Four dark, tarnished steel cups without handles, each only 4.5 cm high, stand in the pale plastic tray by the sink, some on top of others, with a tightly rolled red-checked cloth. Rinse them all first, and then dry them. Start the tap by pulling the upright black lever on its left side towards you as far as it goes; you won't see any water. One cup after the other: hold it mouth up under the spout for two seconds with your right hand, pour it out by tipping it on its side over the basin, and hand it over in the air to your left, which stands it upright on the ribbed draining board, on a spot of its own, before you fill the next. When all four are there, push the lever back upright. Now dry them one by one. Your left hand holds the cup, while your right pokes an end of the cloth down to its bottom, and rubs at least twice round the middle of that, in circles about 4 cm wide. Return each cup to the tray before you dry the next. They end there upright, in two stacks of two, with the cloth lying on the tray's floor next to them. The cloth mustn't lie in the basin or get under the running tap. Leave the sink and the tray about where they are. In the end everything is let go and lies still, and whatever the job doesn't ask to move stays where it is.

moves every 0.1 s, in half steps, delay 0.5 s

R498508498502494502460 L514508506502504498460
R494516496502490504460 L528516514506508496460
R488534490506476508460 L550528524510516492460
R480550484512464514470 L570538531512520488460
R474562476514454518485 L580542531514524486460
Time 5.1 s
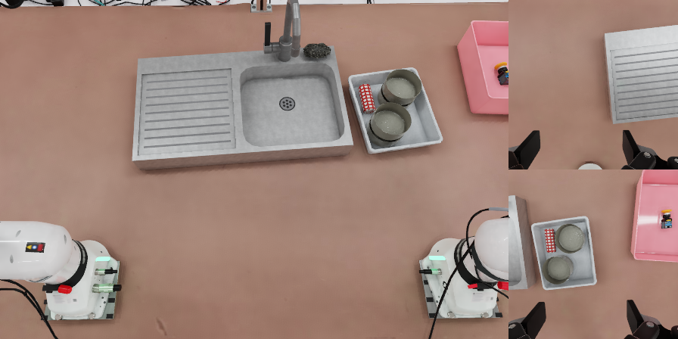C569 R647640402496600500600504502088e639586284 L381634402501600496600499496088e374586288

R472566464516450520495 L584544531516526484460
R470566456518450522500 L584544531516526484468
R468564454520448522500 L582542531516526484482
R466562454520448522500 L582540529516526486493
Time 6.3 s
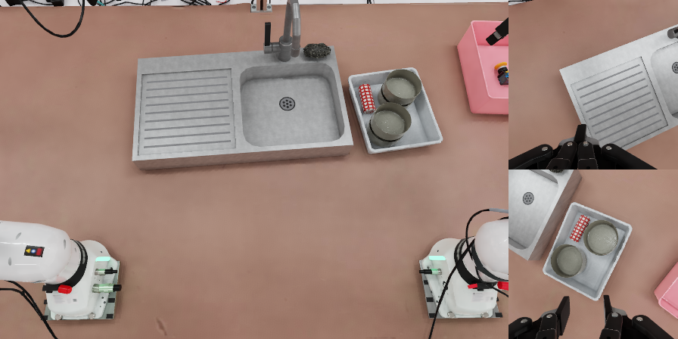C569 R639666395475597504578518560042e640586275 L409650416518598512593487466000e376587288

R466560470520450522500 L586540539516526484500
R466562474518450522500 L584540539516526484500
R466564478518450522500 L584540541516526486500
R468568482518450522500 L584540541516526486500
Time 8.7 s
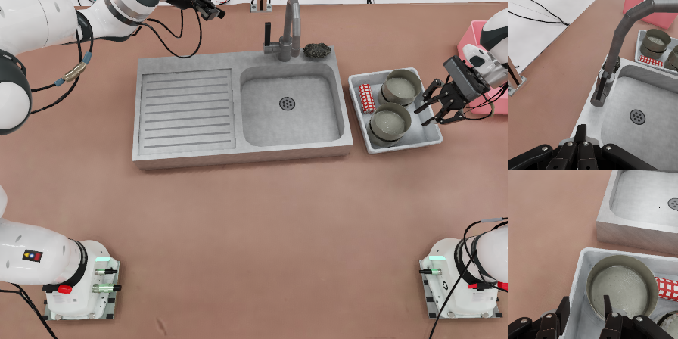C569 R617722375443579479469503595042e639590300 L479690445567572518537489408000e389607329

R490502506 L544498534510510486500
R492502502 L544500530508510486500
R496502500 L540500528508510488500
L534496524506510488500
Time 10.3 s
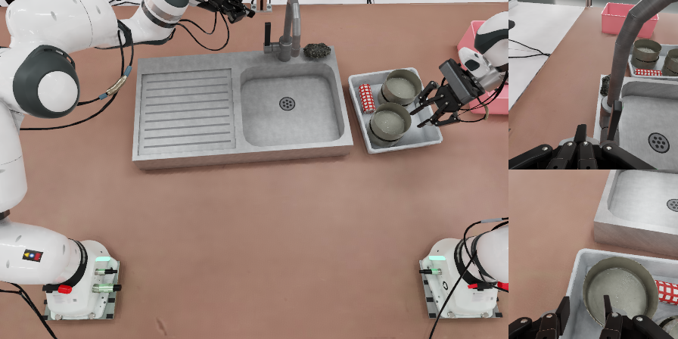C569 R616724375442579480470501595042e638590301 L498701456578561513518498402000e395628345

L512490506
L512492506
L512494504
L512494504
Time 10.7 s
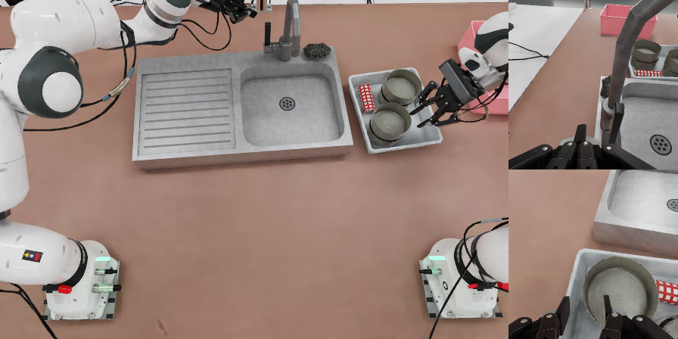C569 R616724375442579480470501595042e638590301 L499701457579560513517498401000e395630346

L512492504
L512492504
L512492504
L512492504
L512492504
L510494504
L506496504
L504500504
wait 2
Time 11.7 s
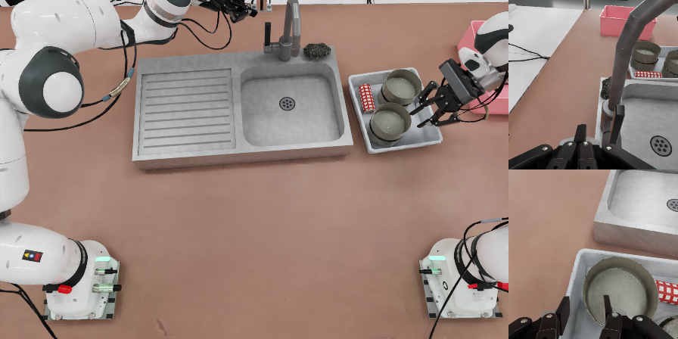C569 R616724375442579480470501595042e638590301 L500700457580559512516498401000e395630346

hold
hold
hold
hold
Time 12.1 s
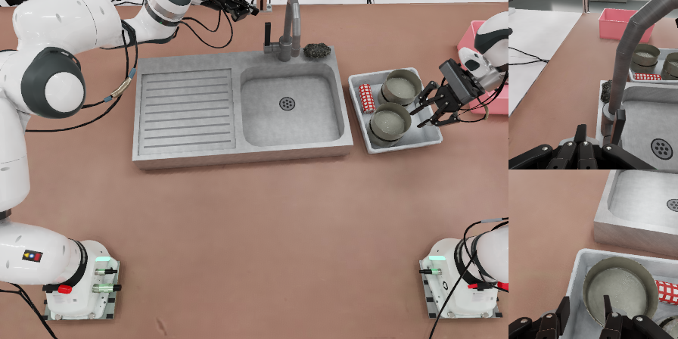C569 R616724375442579480470501595042e638590301 L501700457580559512516498401000e395631347

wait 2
R494510496 L512508496
R488522492 L526516494
R478540486 L548526490
R472556482 L566534487
R470562484 L556528480
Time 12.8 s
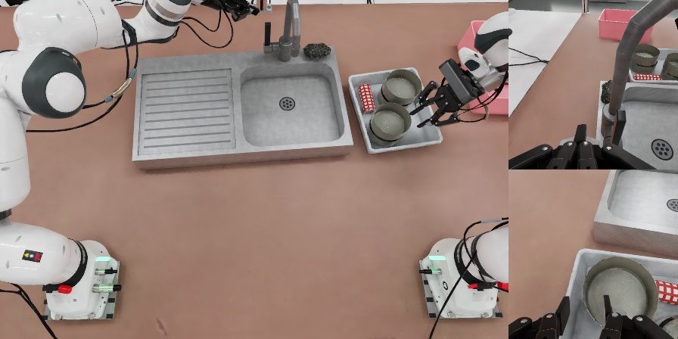C569 R616724375442579480470501595042e638590301 L501700457580559512515499401000e396632347

R474564486 L538518474500494500500
R480560492 L518506468500494500500
R484554496 L502496464500494500500
R486548500 L494496452
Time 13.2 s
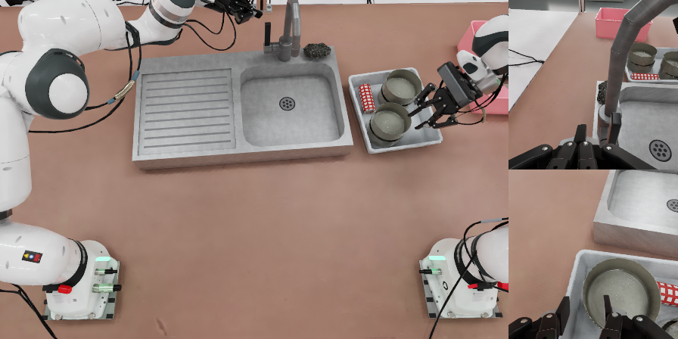C569 R613726374441579482470500596042e638590302 L506702455580559510513499401000e398633347

R486546500 L491498438
R486542500 L493504420
R486542500 L495510408
R490534502 L495520402
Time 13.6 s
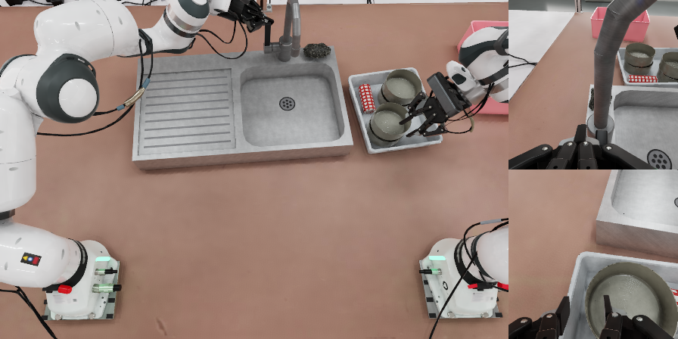C569 R609734371441579482470500596042e636591304 L513705452581558511514500401000e400634346

R494526502 L493530400
R496520504 L489538406
R498518504 L485540414496496504500
R498516506 L479532432496496504500
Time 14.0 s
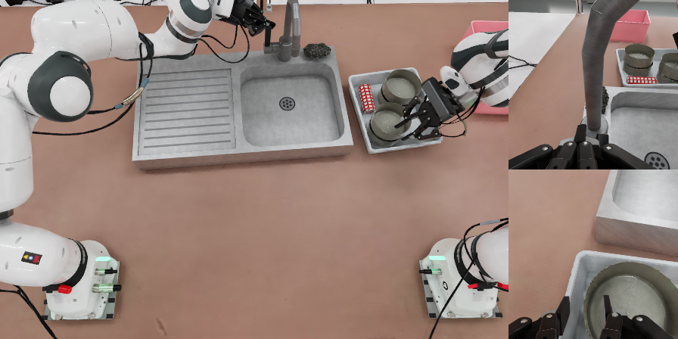C569 R607737370441579482470500596042e635592307 L514706446581557512514500401000e399631345

R498516506 L478528444496496504500
R498516504 L476526452
R498516504 L474522460
R498516504 L472522462
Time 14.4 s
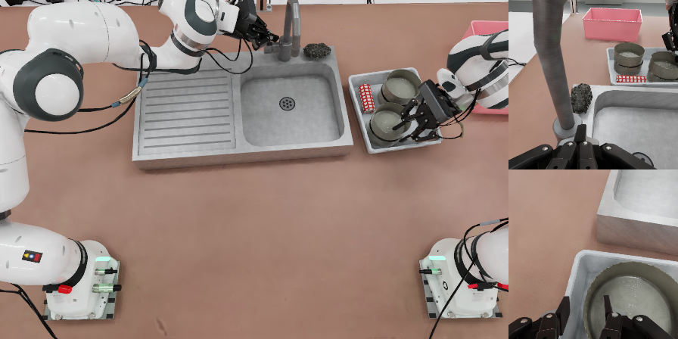C569 R607738370441579482470500595042e635593308 L516710437581557511514500401000e398628344

R498516504 L472522464
R498516504 L472524464
R498516506 L472522468
R498514506 L472524468498496504500
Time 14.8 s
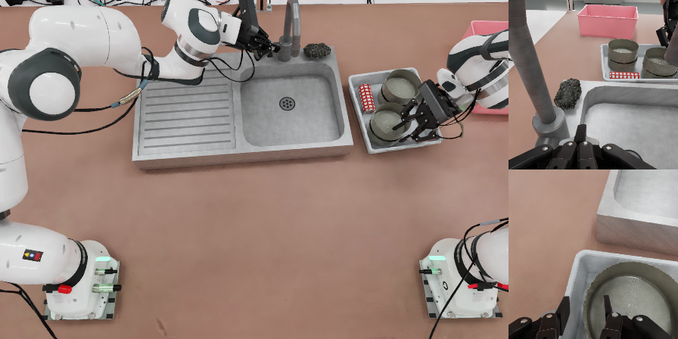C569 R607738370441579482470500595042e635593308 L517714433581557511514499401000e397627344

R498508508 L474524468498496504500
R498504510 L474526468498496504500
R498500510 L474524472498496504500
R498498510 L474522476498496504500
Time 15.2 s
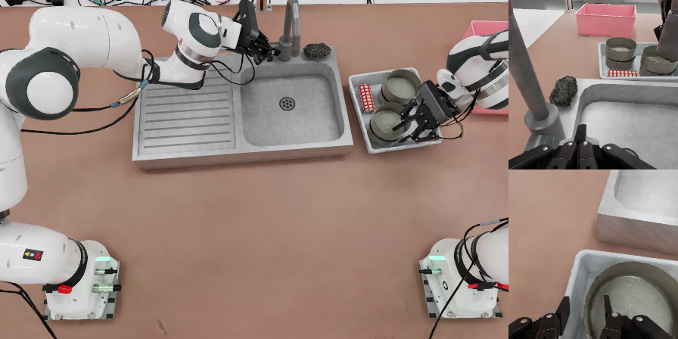C569 R607739370442579481470501595042e634593309 L517716431581557511514499401000e397627344

R498498510 L474518478498494504500
R498500510 L474516480498494504500
R498500510 L474516482498494504500
R498500510 L474516482498496504500
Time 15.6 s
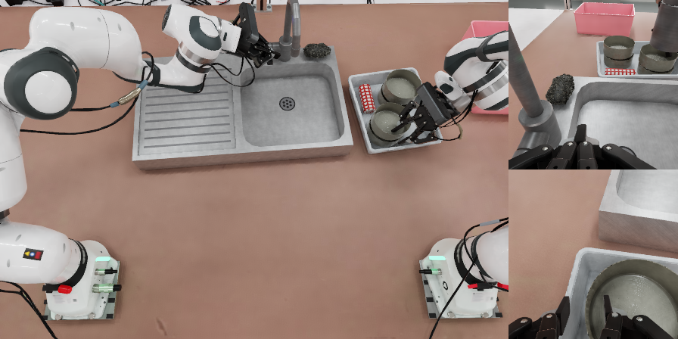C569 R607740370442579480470501595042e634594310 L517717429581557511513500401000e397627344

R498500510 L474516482498496504500
R498500510 L474516482498496504500
R498500508 L474516482498496504500
R498500504 L474516482498496504500
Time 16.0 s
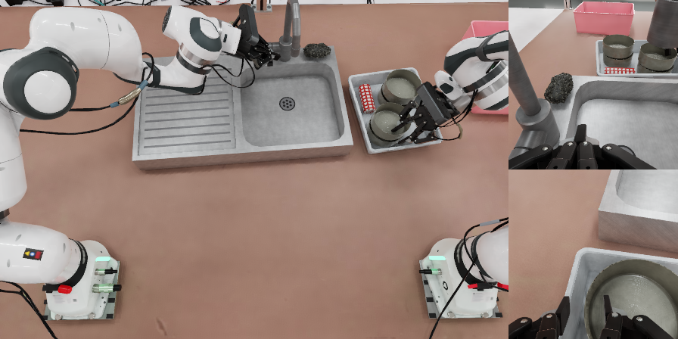C569 R607740370442579481470501595042e634594310 L517717429581557511514500401000e396627344

L474516482496496504500
L474514482498496504500
L478510482
L478512482
L478512482
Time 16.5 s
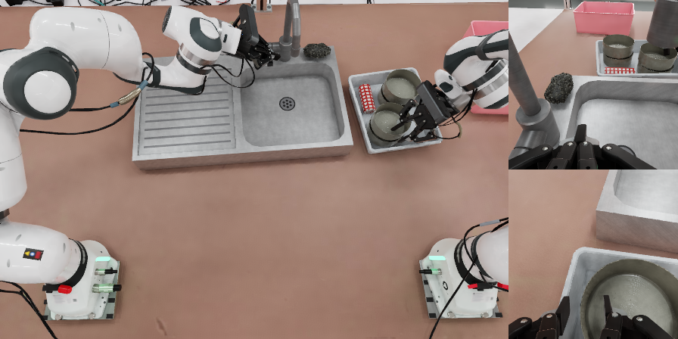C569 R607740371442579481469501595042e634594310 L517717429581557511514500401000e396627344

L478512482
L478512482
L478512482
L480512482
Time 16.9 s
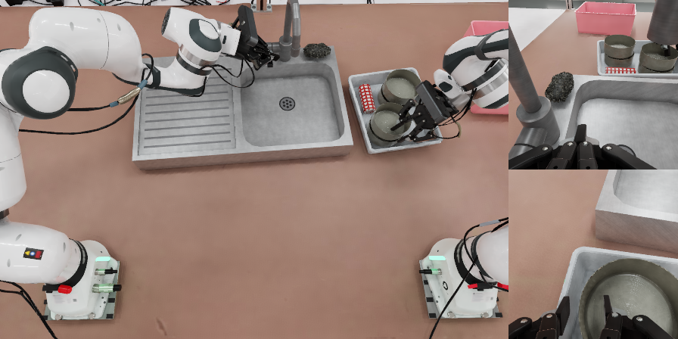C569 R607741371442579481469501595042e634594311 L516717429581557512515500401000e396627344

L482514484
L484516486
L486518486
L486518488
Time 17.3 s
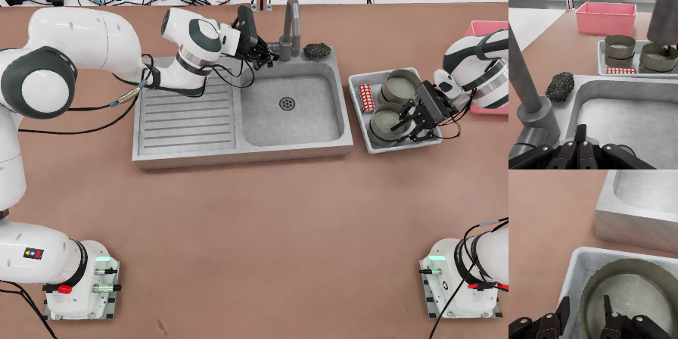C569 R607741371442579481469501595042e634594311 L516717428581557513515500401000e396626344

L486518488
R502498500500500500460 L486518488
R502498500500500500460 L486518488
R502498500500500500461 L486518488
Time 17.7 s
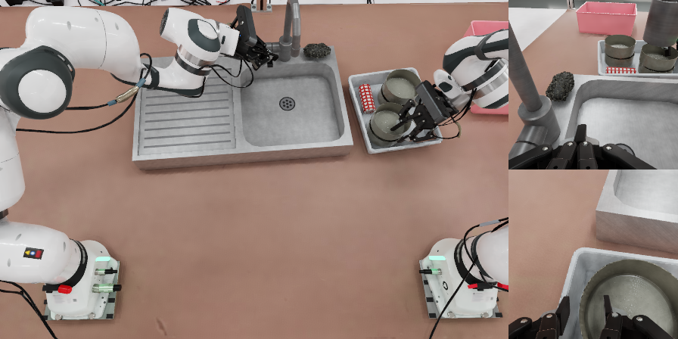C569 R607740371442579480469501595042e634594311 L515717428581557513516500401000e395625343

R502498500500500500476 L486518488
R502498500500500500491 L486518488
R502498500500500500493 L486518488
R502498500500500500493 L486518488
R502498500500500500493 L486518488
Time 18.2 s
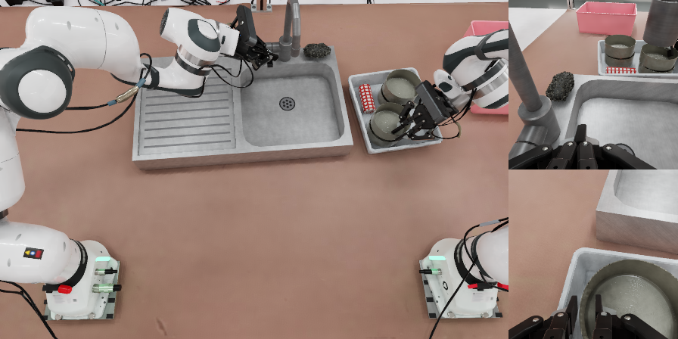C569 R607740371442579480469501595009e634594311 L515717428581557513516500401000e395625343

L486518488
L486518488
L486518488
L486518488
R502480500 L476506490
R502464498 L468492494
R504420494 L446466494
R506382488 L428442493496502504500
R490368490502504500493 L426440471496506504540
R474370492502510500493 L434438451496510504540
R474404486502508500493 L458450446496508504540
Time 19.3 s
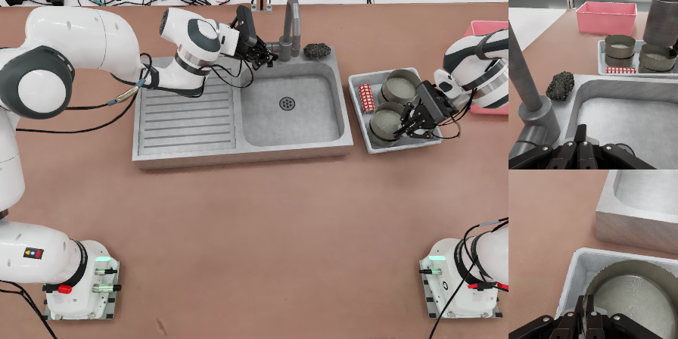C569 R606740371441578480470501595008e634593309 L515716428581557513516500401000e394624343

R456446486502512500493 L467458432496510504529
R436480491500516500493 L471464422496510504517
R416502499500520500493 L469462414498512502505
R402512509502524502493 L463460412498514502500
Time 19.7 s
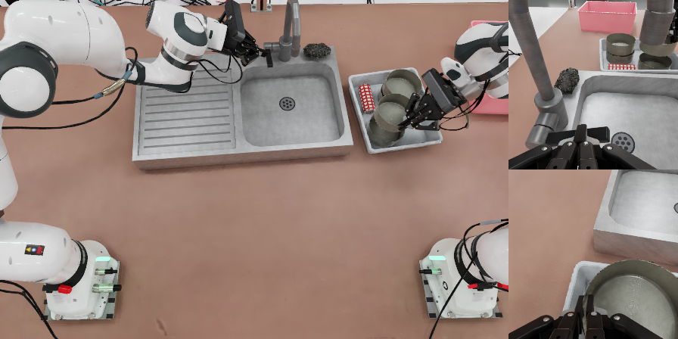C569 R605724373440577481472502596008e636590301 L504711428580559512515500401013e390618340

R400514515502526502493 L459456412500514502500
R404514517502526502493 L457454412500514504500
R408514519500526502493 L457452414500514504500
R410516523500526502493 L459452414500514504500
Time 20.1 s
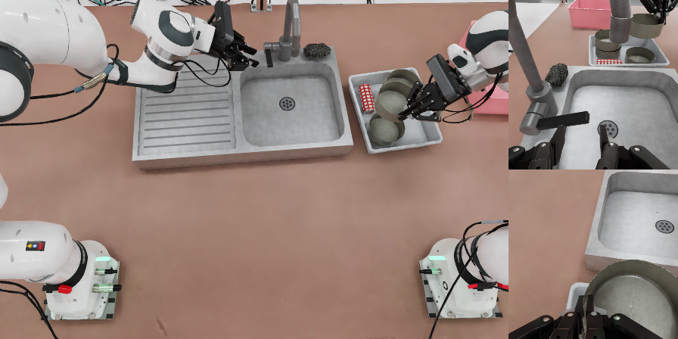C569 R598716374437576485479501598008e637588293 L498708418579561508510499401042e385610333

R410520523500528502493 L463452422500512502500
R408524525500528500493 L469454430500510502500
R408526527498526500493 L477456442500508502500
R406526529498526500493 L484458452500508500500
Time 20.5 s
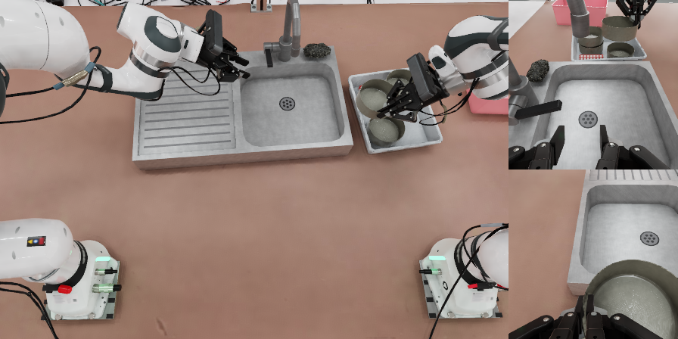C569 R583716377433574494492500600008e634588293 L491706406578563502504499400042e382602325

R406526535498524500493 L490458460502506500500
R406528539500524500493 L494460466502506498500
R406530541500520500493 L498460472502506498500
R406534541500518500493 L500460474500506498500
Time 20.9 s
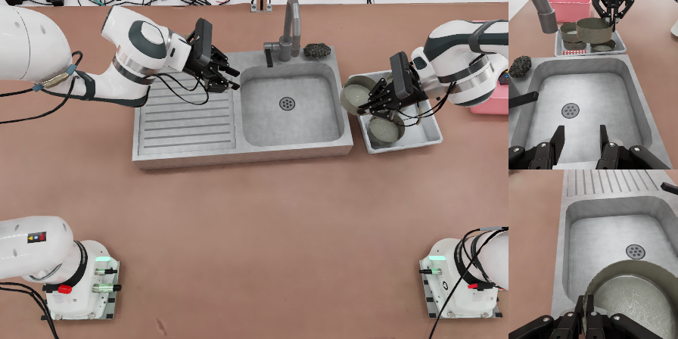C569 R569717380430571504505500600008e631588294 L485703395576565498499498400042e381596315

R406536543500514498493 L506460484
R408540545500514498493 L510462492
R408542547500510496493 L514464496
R408544547500508496493 L516464500
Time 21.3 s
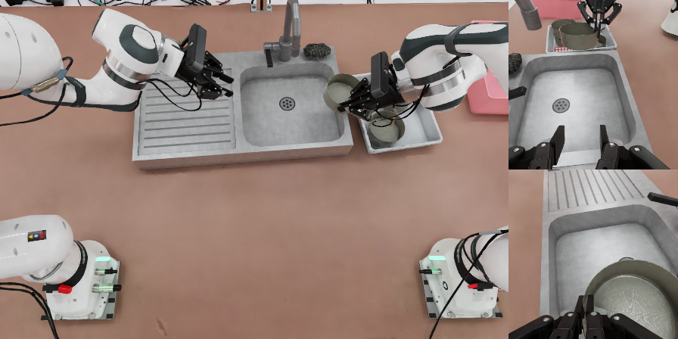C569 R556717384429569511517501599007e626590297 L481702390575566496496499400042e382593309

R432538537500506496493 L518464500
R440538535500506496493 L518464500
R446536530500504496493 L518464500
R458530524500504496493 L518464502
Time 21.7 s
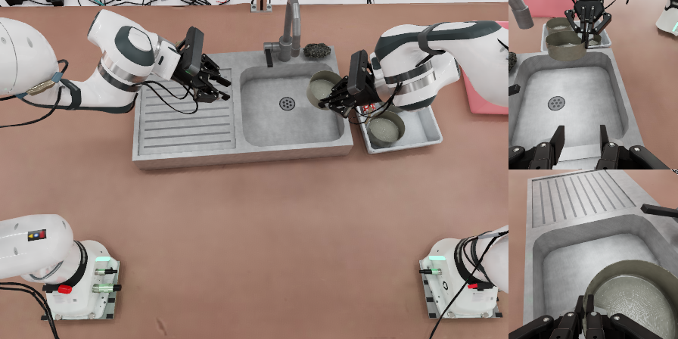C569 R541720389429568516523502597007e619594304 L480702388574567495495498400042e382592306

R458528522500504496493 L518464502
R462526520500504496493 L518464502
R468524516502504494493 L518464502
R470524514502504494493 L518464502
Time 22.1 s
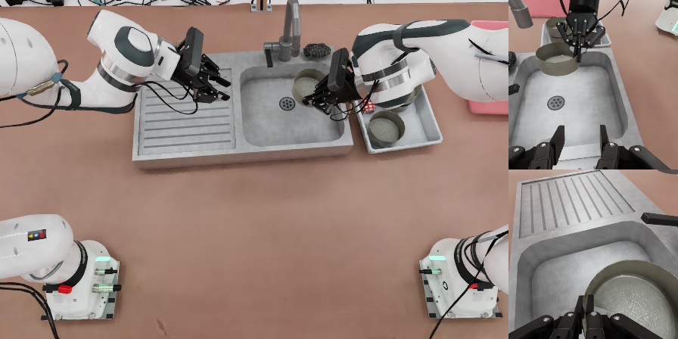C569 R533723393429568516524502597007e615597309 L480702388574567495495498400042e382591306

R472524512502504494493 L516466504
R474524510 L514472504
R478522508 L510482504
R480522508 L506494504
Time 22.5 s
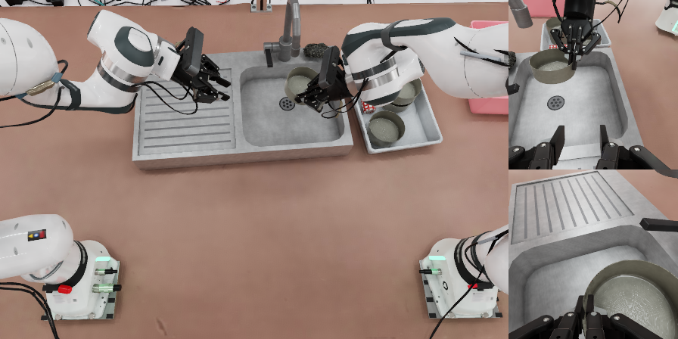C569 R528724396428568516524502597007e612600312 L480702387574567495495498400042e382591305

R478522508 L504500502
R478522508 L502502502
R480522506 L502502502
R486520504 L502502502
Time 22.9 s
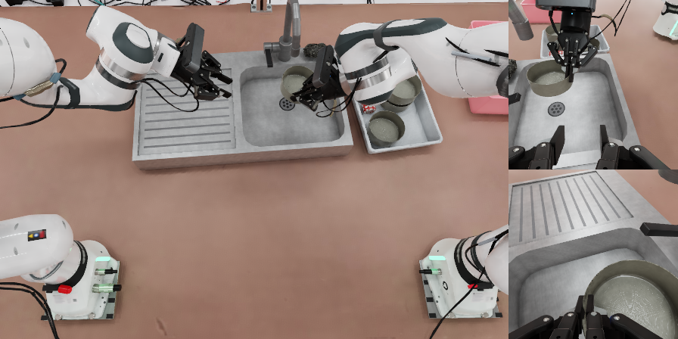C569 R525725397429568517524502597007e610601314 L482697387575565495494500400042e382591304

R490520504 L502502502
R492518502 L502502502
R494518502 L502502502
R494518500 L502502502
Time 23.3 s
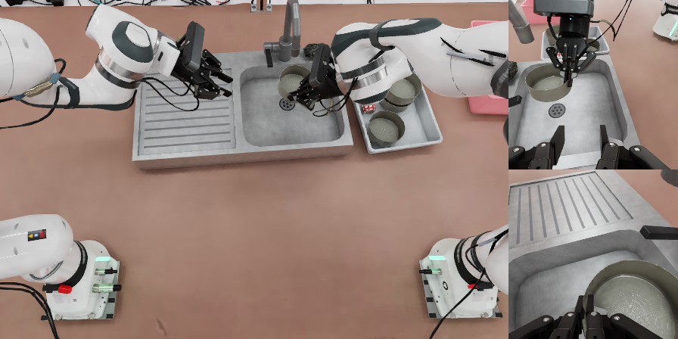C569 R523726398429568517525502597007e609602315 L482697387575565495494500400042e383591303

R494518500 L502502502
R494516500 L502502502
R494516500 L502502502
R494516500 L502502502
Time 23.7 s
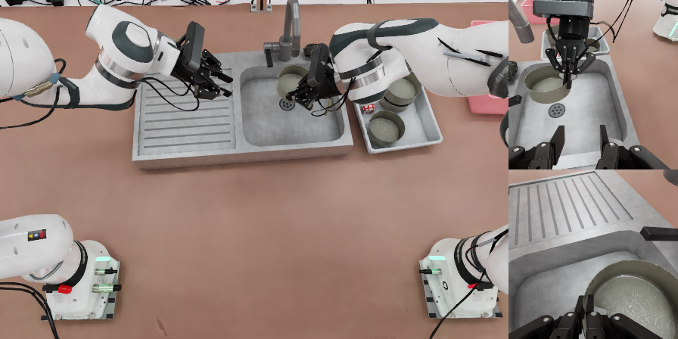C569 R523726399429568517525502597007e609603315 L482697387575565495494499400042e383591303

R494516500 L502502502
R494516500 L502504502
R494516500 L502504502
R494512500 L502504502
R496508502 L502504502
R498502504 L502504502
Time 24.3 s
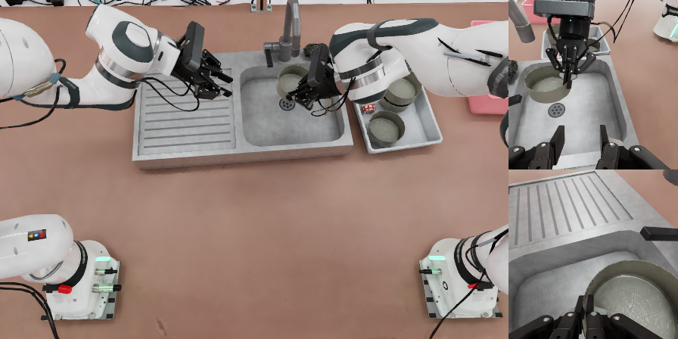C569 R523726399429569517525502597007e608603315 L482697387575565495495499400042e383591303

L502504502
L502504502
L502504502
L502504502
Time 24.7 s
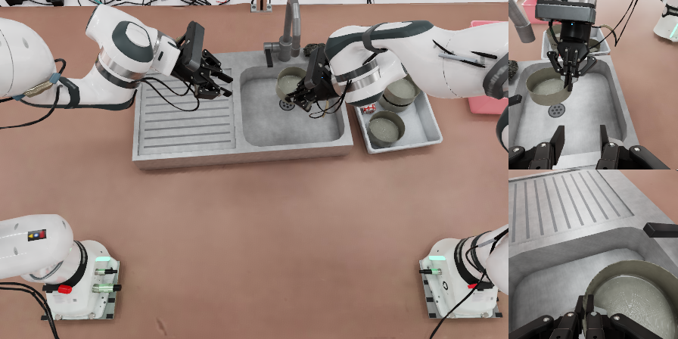C569 R522728398431570517525501597007e608604316 L482697387575565495495499400042e383591303

L502502502
hold
hold
hold
hold
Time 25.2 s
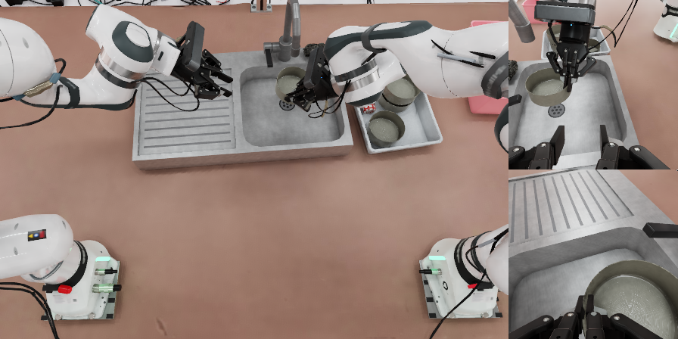C569 R522728399431570518526501597007e607604316 L482697387576565495495498400042e382591304

hold
R502498498494500502493
R502496498488502504493
R504490496474508508493
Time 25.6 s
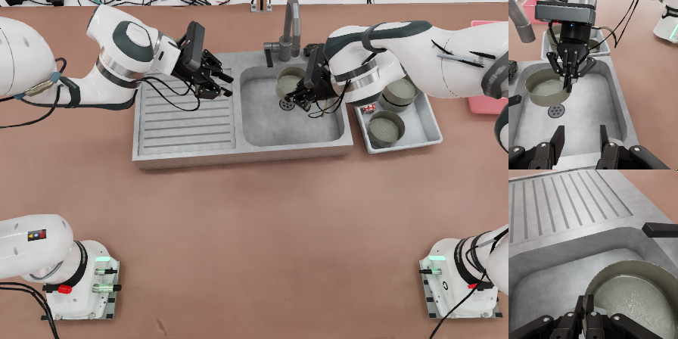C569 R522728399431570518526501597007e607604316 L482697388576565495495498400042e382591304

R506484494462510512493
R510480496454512514493
R516476496450512516493
R518474496448512516493
R518474492446512516493
R516476490446514514493
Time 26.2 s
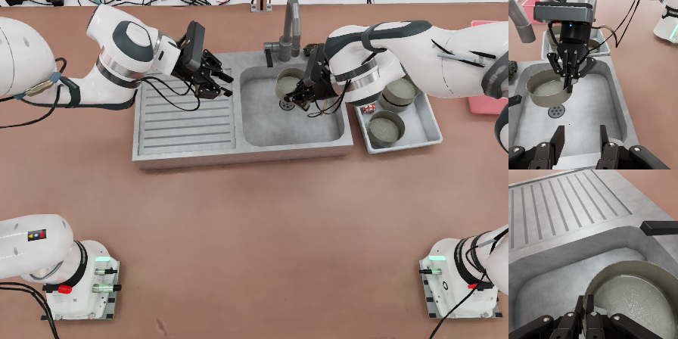C569 R521728398429569515531511595007e608604317 L482697388576565495495498400042e382591304

R516478488446514514493
R514480486446512514493
R516482486446512514493
R516482488444512514493
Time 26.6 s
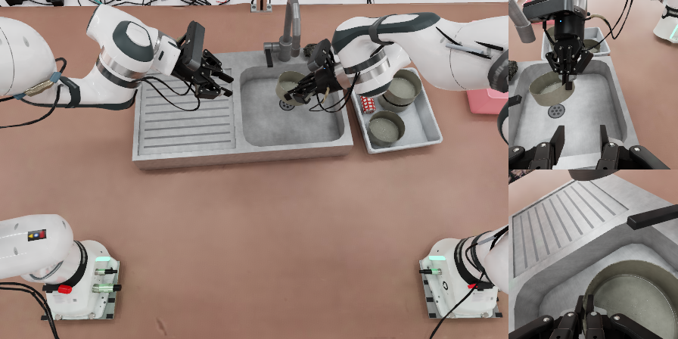C569 R522724399424565504536537586007e610604318 L482697388576565495495498400042e382591304

R516484490444512514493
R516484488444510514493
R516484488444510514493
R516482488444510514493
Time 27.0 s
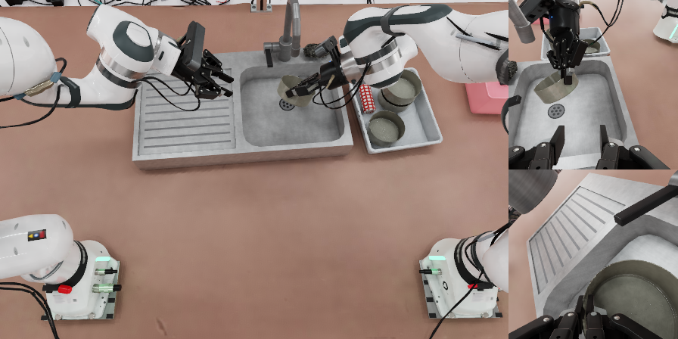C569 R522720398418558496540561569007e613604320 L482697388576565495494498400042e382591304

R516482490444512514493
R514480490444514516493
R512476490444514516493
R512474490444516518493
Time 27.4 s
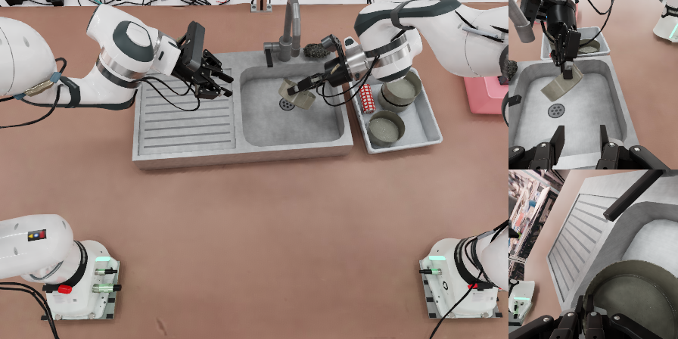C569 R523717397413548489539580546007e615605323 L482697388576565495494498400042e382591304

R510474490444516518493
R510472490444516518493
R512474488444516518493
R512472484444516520493
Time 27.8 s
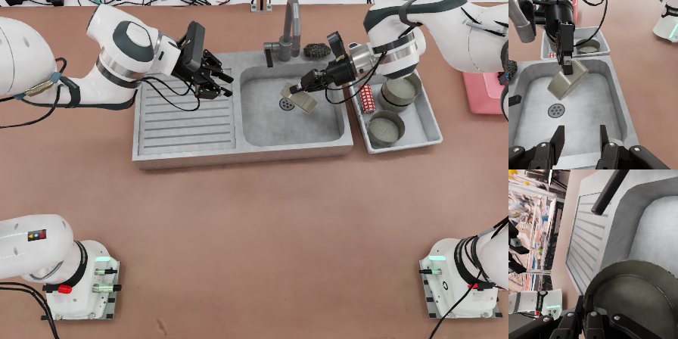C569 R525714397409539485536591521007e617607326 L482697388576565495494498400042e382591304

R512472482442516521493
R514472478444516520493
R516472478444516518493
R516474478454512516493
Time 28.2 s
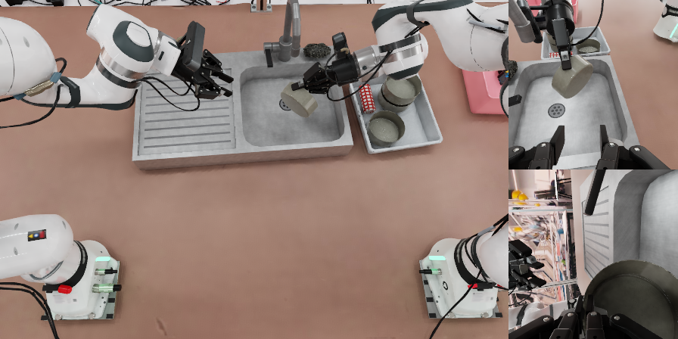C569 R525711398405526485528595490007e619609328 L482697388576565495494499400042e382591304

R514478476462508514493
R512482474480502508493
R510486472494496504493
R508490462512488500493
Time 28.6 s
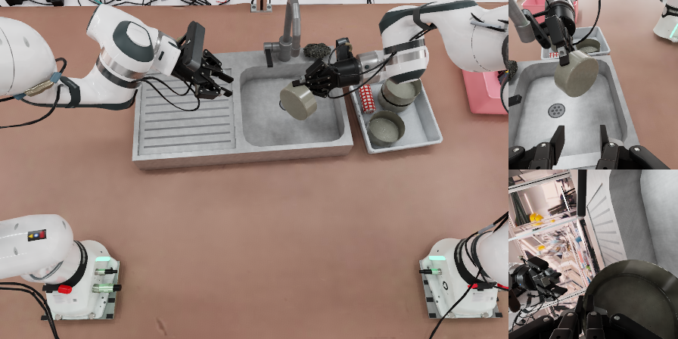C569 R525709398402516489519592466007e621609330 L482697388576565495494499400042e382591304

R506490452526482496493
R505494442538476492493
R505494438544472488493
R505494436548470486493
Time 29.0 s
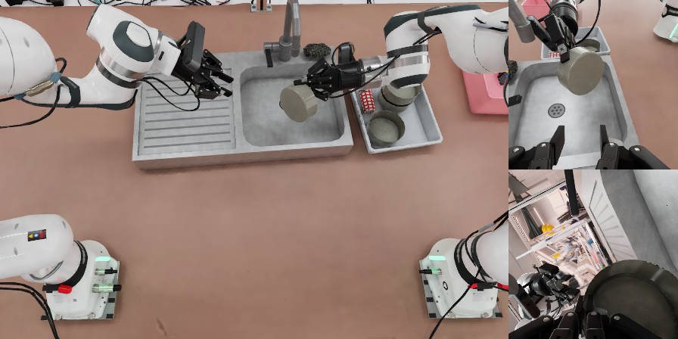C569 R526707397401511491514588455007e622610330 L482697388576565495494499400042e382591304

R503492436550470484493
R503494436550470484493
R503494434550470484493
R503498434550470484493
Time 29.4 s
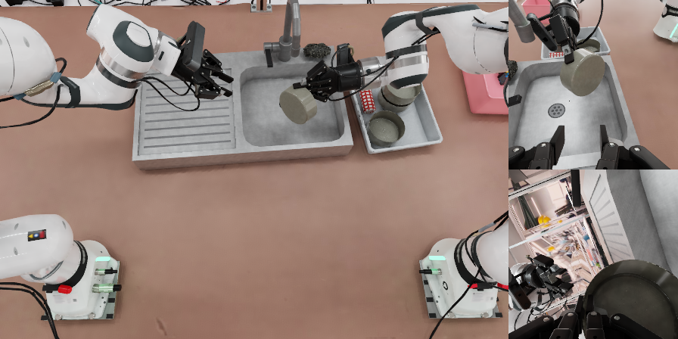C569 R525708393402515485519594473007e621609329 L482697388576565495494499400042e382591304

R505500432550472484493
R505502432550472482493
R505502430550472482493
R503502430550470482493
